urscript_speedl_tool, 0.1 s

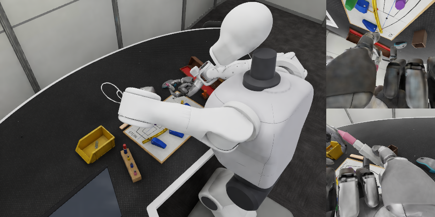R 42 929 1038, -99 -6 14, 15 -57 81, 18, tips -49 -83 194, -48 -110 195, -28 -79 95, -8 -80 88, 11 -87 81. L -31 949 939, 34 90 26, -41 -10 91, 37, tips -51 76 191, -50 123 192, -26 85 90, -5 87 85, 13 92 75. Camera 1111, 0 73 69, 100 0 0

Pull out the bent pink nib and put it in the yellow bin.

speedl(in_tool([0.000, 0.000, 0.000, 0.00, 0.00, 0.00]), a=5) # right
rq_move(255) # right
set_thumb([0.000, 0.000, 0.000]) # right
set_index([0.000, 0.000, 0.000]) # right
set_middle([0.000, 0.000, 0.000]) # right
set_ring([0.000, 0.000, 0.000]) # right
set_little([0.000, 0.000, 0.000]) # right
speedl(in_tool([-0.197, 0.075, -0.177, -0.53, -0.89, -0.06]), a=5) # left
rq_move(150) # left
set_thumb([0.000, 0.000, 0.000]) # left
set_index([0.000, 0.000, 0.000]) # left
set_middle([0.000, 0.000, 0.000]) # left
set_ring([0.000, 0.000, 0.000]) # left
set_little([0.000, 0.000, 0.000]) # left
